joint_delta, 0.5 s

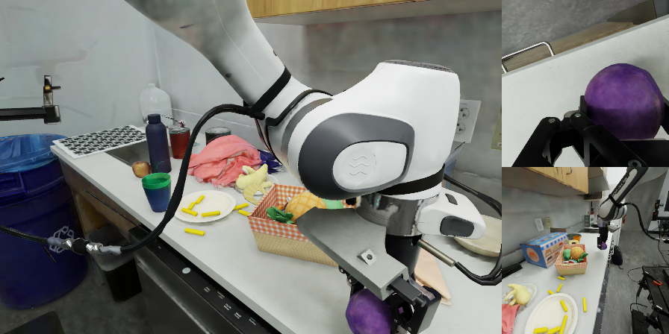R joints -14 18 -11 -122 7 141 -13, 524 -245 66, 1 0 -100, 28 96 0, 69. Camera 189 -360 432, 62 68 -38, 73 -68 -3

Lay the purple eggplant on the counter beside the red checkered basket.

R491583502559518515478460
